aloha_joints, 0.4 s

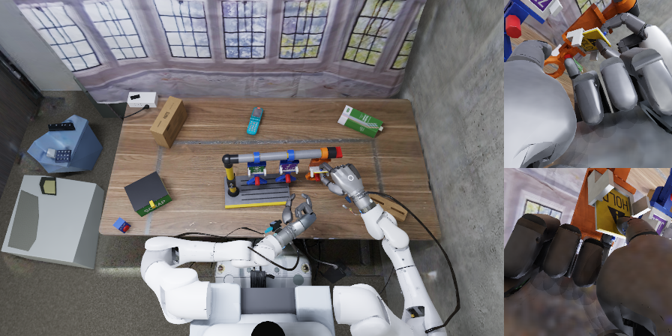R joints -87 -47 15 -116 -42 26 -13, 479 -204 259, 56 54 -63, -76 5 -65, 3, tips -45 -154 233, -44 -165 232, -21 -141 139, -5 -146 136, 10 -155 126. L joints 21 39 92 -135 153 -25 -40, 399 -123 215, 100 2 8, 2 -100 4, 22, tips -45 147 226, -45 178 225, -19 148 133, 3 148 132, 18 157 122. Camera -38 34 1387, 43 1 -90, -1 -100 -2
[0.360, 0.679, 1.606, -2.364, 2.669, -0.432, -0.702, 0.23, -0.045, 0.147, 0.226, -0.045, 0.178, 0.225, -0.019, 0.148, 0.133, 0.003, 0.148, 0.132, 0.018, 0.157, 0.122, -1.510, -0.828, 0.267, -2.033, -0.728, 0.446, -0.224, 0.04, -0.045, -0.154, 0.233, -0.044, -0.165, 0.232, -0.021, -0.141, 0.139, -0.005, -0.146, 0.136, 0.010, -0.155, 0.126]

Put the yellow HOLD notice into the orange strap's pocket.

[0.360, 0.679, 1.606, -2.364, 2.669, -0.432, -0.702, 0.25, -0.044, 0.148, 0.226, -0.045, 0.178, 0.225, -0.019, 0.148, 0.133, 0.003, 0.148, 0.132, 0.018, 0.157, 0.122, -1.497, -0.828, 0.255, -2.022, -0.731, 0.445, -0.229, 0.00, -0.046, -0.154, 0.233, -0.044, -0.165, 0.232, -0.021, -0.141, 0.139, -0.005, -0.146, 0.136, 0.010, -0.155, 0.126]
